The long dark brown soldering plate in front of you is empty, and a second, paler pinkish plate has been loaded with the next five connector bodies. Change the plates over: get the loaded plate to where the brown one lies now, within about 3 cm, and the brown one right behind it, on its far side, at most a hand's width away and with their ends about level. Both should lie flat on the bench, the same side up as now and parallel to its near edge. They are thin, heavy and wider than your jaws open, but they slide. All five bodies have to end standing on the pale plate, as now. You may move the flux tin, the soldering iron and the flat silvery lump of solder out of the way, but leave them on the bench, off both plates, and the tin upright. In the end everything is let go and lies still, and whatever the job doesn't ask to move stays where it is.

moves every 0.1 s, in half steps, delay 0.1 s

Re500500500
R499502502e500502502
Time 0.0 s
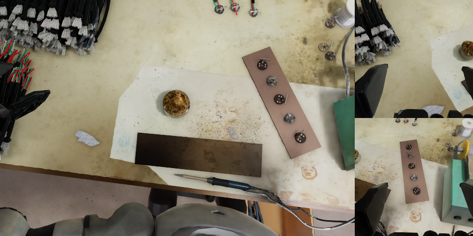C579 R582587253479558579597502524081e582583189 L431593290545563563583497444082e434582227

R499506506500496500500e503504503
R496512511498494500500e506506507
R495514515498490499500e506506509
R496518517499490496500e507508511
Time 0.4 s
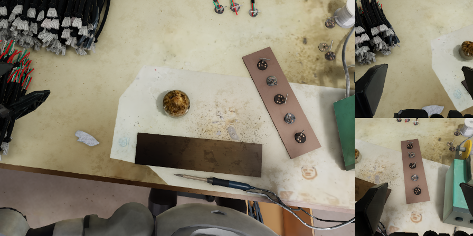C579 R582588254477558578597504525081e583583190 L431593290545563563583497444082e434582227

R494522520499488496500e509510510
R491526523497486497500e509510514
R487528526495484495500e510508518
R486530528497482495500e511510520
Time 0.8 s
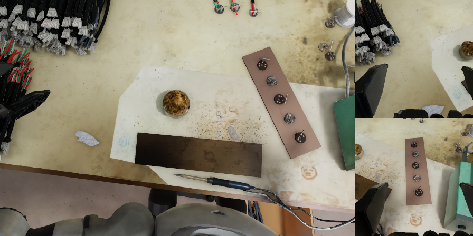C579 R581592258472559575594503533081e584585192 L431593290545563563583497444082e434582227

R482534529497480495500e511510520
R478536530496478493500e509510522
R474538531496476491500e510508524
R472540529496476491500e510506526
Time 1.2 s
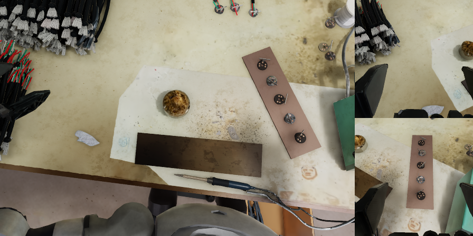C579 R578597262465561571591502542081e586586195 L431593290545563563583497444082e434582227

R468542528495474489500e508506527
R463542527495472487500e509502529
R463542525495470487500e507500529
R462544521495468487500e505500530
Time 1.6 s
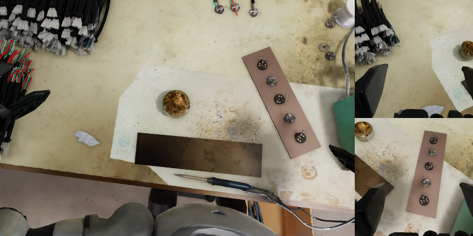C579 R572604267458565563583499556081e587588200 L431593290545563563583497444082e434582227

R459542518495468487500e505498530
R458544514496466484500e502496528
R459544510496466482500e502494526
R460542505496466482500e500492527
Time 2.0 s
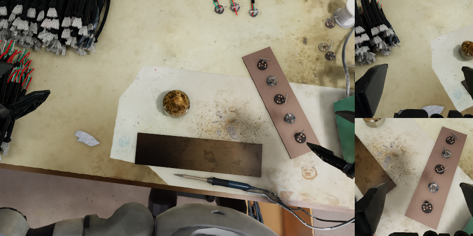C579 R565611270451570552571496571081e588588205 L431593290545563563583497444082e434582227

R463542500494468483500e500490525
R466544496494468485500e499488523
R470542493494468485500e498488519
R473538490496468484500e496486517
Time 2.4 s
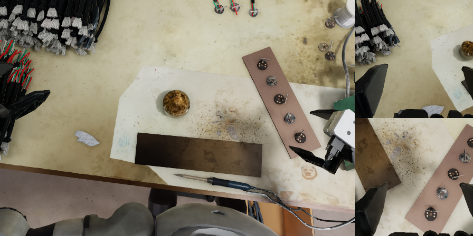C579 R558620270448577538553493584081e588586210 L431593290545563563583497444082e434582227

R476538487496470484500e495486515
R481538482494472485500e495486514
R483534481495474487500e494484512
R488534476493476487500e494484508
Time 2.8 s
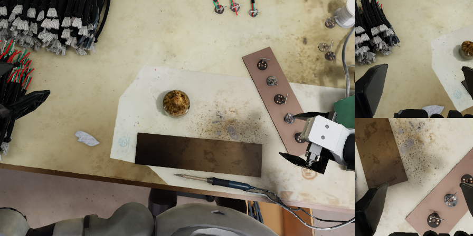C579 R554626268449582527537492593081e587584212 L431593290545563563583497444082e434582227

R494534473493478489500e495484503
R496528472494478491500e494486501
R495520477498478492500e494486501
R494510481502480491500e494486499
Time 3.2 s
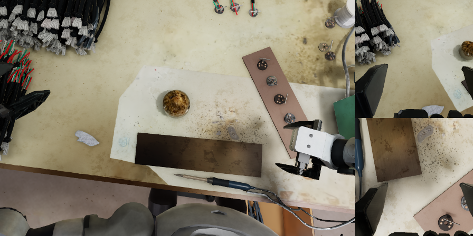C579 R554633262451586515526498597081e587581213 L431593290545563563583497444082e434582227

R494504485504480493500e494486499
R493492496509480494500e491478498
R490478509518480496500e490474500
R491480506516482496500e489474498
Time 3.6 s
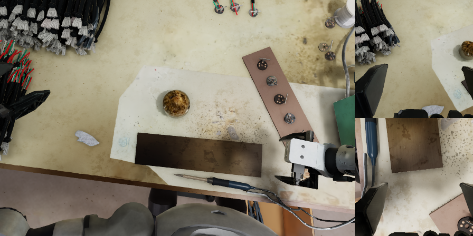C579 R554638256452588506520505598081e586581212 L431593290545563563583497444082e434582227

R492480508516482496500e487472499
R491476514520484497500e487472499
R492474516520486497500e487472499
R492472520520486497500e487476497
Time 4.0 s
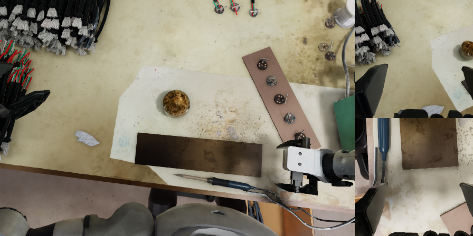C579 R554641251452588499515509598081e586580212 L431593290545563563583497444082e434582227

R492470527522486499500e487480499
R494472526520488499500e489486496
R494478520516492498500e490490494
R497484513512494497500e490494494
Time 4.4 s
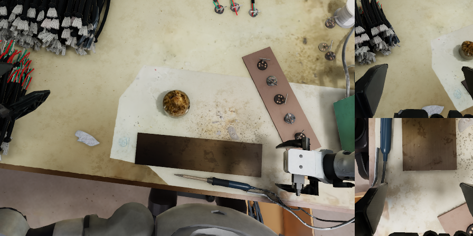C579 R553639252451587501510504599081e586578212 L431593290545563563583497444082e434582227

R499488506507498496500
R499492504
R501492504
R501494506
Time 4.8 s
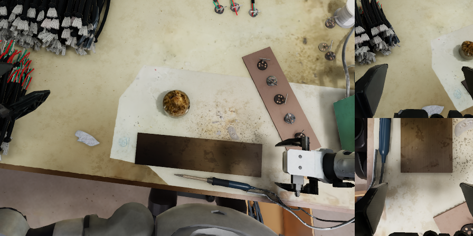C579 R553638252451587503509502600081e585577212 L431593290545563563583497444082e434582227

R501494504
R499496502
hold
hold
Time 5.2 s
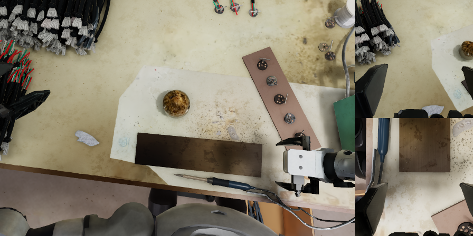C579 R553638253452588504509500600081e585577211 L431593290545563563583497444082e434582227

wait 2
Re505516495
Re506526492
R502510489492502502500e510534491
R507524478484504502500e515546492
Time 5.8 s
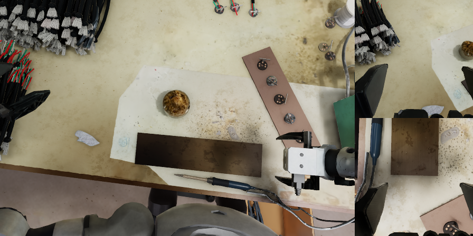C579 R552634256452587510507493599081e586579210 L431593290545563563583497444082e434582227

R507526476482504502500e521568493
R507534470478504501500e523588495
R507544459471506501500e525604500
R499548459469502501500
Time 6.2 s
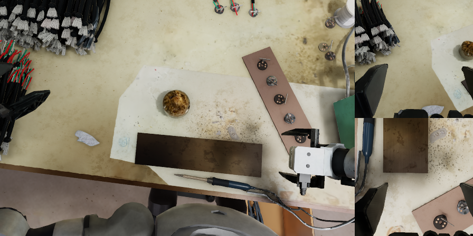C579 R554631258453587516508486599081e588585208 L431593290545563563583497444082e434582227

R498544464470498497500
R499522480481496496500
R494508493491494498500
R493504496493494497500
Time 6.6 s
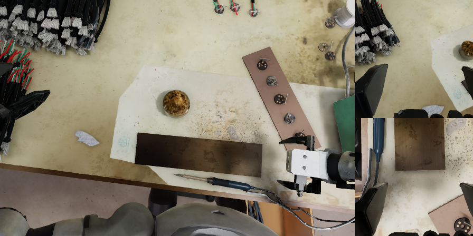C579 R554637254452587508512497599081e589595208 L431593290545563563583497444082e434582227

R493502497495494497500
R493502497496494499500
R496502499
hold
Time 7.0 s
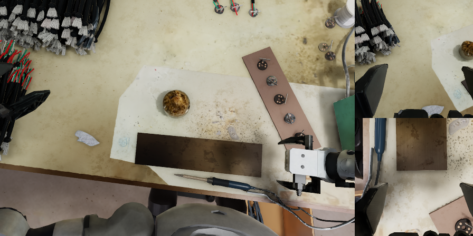C579 R554637254453588506510499599081e590594209 L431593290545563563583497444082e434582227

hold
hold
hold
hold
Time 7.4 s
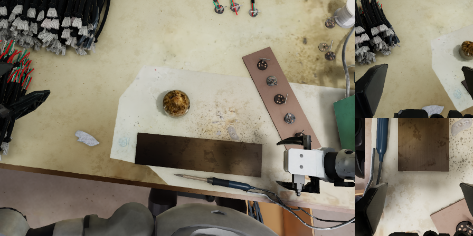C579 R553637253452588504509500600081e590594209 L431593290545563563583497444082e434582227

R500498500502500500470 L516512500499506502500
R500498500502500500470 L535524500497512505500
R499514502502500500483 L574546499496524507500
R499528502 L598566500494534510500
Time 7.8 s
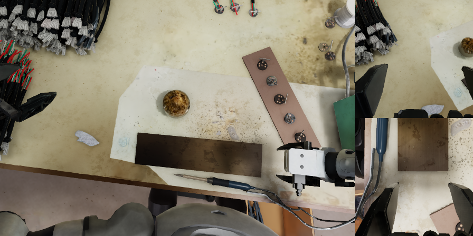C579 R554637253452588504509500600054e590594209 L434595290546565561581499441082e434582226

R498542500499500496500 L620582497490542511500
R498546499 L629588497489544513500
R498548499 L631586498491544512500
R497550495497500497500 L633586498491544512500
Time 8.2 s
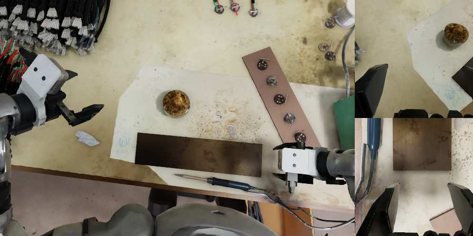C579 R554643254454589505509499600054e590595210 L451608290552572547567500426082e434582224

R497542497 L625582498491542512500
R499534496 L618578495491540514500
R499528496 L596562498497532513500
R500524498 L574550501499526513500
